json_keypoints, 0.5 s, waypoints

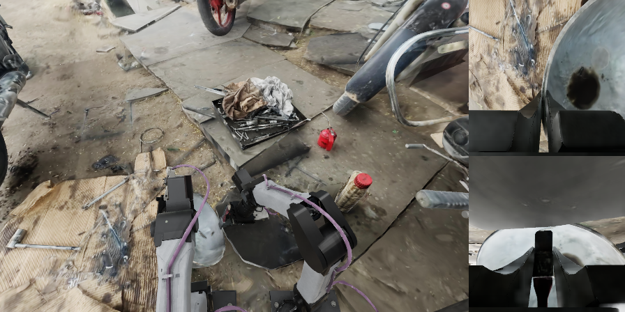R 255 87 9, -7 38 -92, -98 -20 0, 24. L 191 274 160, 44 55 -71, 23 -83 -51, 4. Camera -53 64 763, 64 -2 -77, -2 -100 1
{"right": {"points": [263.5, 42.1, 119.7, 276.1, 91.6, 9.0, 233.4, 82.8, 8.8]}, "left": {"points": [138.8, 207.4, 244.6, 194.1, 263.8, 153.5, 188.7, 283.7, 165.7]}}

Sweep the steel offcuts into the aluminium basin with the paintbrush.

{"right": {"points": [280.8, 28.8, 149.7, 282.4, 73.9, 38.1, 262.9, 69.9, 38.0]}, "left": {"points": [139.4, 207.9, 245.6, 194.3, 265.8, 155.3, 189.8, 282.4, 165.5]}}
